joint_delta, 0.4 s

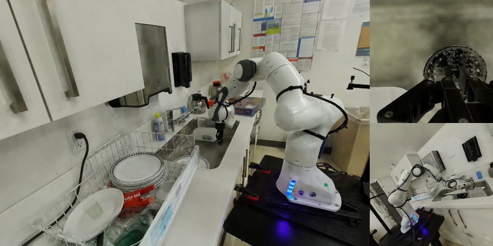R joints -38 51 1 -97 -3 150 -46, 527 -392 -82, 0 0 -100, -17 99 0, 16. Camera -12 762 597, 55 -75 -37, -82 -57 -8

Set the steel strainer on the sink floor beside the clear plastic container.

R502540498530499511502485
